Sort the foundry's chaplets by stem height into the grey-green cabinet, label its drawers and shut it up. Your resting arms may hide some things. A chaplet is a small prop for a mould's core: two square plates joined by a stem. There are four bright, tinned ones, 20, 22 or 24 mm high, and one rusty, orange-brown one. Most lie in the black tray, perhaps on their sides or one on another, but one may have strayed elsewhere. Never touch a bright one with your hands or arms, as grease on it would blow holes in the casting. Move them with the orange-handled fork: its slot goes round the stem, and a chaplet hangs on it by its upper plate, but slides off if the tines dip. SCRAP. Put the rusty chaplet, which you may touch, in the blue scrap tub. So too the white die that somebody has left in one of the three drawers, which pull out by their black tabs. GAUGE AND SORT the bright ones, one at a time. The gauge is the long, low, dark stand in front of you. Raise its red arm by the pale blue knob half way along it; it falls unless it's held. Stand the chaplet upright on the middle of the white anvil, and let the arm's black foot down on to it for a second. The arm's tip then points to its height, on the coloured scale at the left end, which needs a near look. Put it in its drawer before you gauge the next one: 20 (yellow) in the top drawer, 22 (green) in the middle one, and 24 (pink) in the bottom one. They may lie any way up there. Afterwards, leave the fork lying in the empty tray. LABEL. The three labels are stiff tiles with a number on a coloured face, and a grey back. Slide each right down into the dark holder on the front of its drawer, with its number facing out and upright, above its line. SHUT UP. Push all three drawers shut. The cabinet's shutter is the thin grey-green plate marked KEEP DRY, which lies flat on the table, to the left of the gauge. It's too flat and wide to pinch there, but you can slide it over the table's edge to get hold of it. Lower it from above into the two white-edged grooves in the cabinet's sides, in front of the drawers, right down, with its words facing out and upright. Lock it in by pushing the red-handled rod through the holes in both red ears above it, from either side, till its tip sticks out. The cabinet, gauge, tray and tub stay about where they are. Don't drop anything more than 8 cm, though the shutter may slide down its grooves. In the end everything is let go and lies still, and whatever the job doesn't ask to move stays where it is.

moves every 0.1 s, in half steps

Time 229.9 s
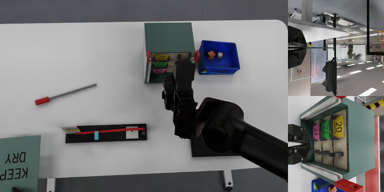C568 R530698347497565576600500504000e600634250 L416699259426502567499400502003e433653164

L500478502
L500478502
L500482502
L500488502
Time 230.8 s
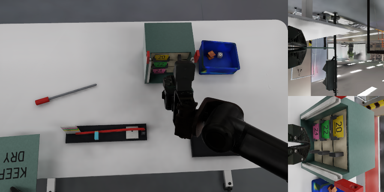C568 R530698347497565576600500504000e600634250 L416696259426501567500400501003e432652164

L500496502
hold
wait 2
R522490485 L509476505501508508498
R547482468 L515452510500516516498
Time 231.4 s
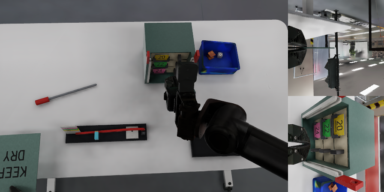C568 R532697345496565576600500504000e603633248 L417693259428498570504400501003e429652164

R558478465 L520444512500518518498
R556478463 L524454513498518518498
R554476463 L528460515498520518498
R552478464 L526462515500520516498e478492503
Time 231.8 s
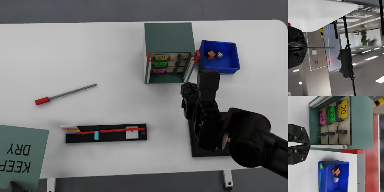C568 R544693338497565576600500504000e614627241 L421683262439489578518402500003e422651167

R554478463 L528466515500520516498e495490489
R556476461 L531474510496520519498
R554478463 L531478508496518519498
R554478463 L529476511498518518498
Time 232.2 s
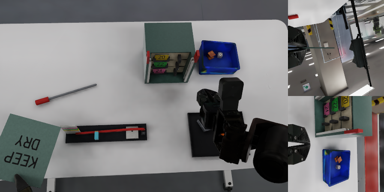C568 R555688330497565576600500504000e624619232 L427676265452482586530405497003e420649166

R556478461 L532476514496520521498
R556478463 L530476515496520521498
R556478463 L532478516498518518498
R556476461 L534478518498518518498e487490495
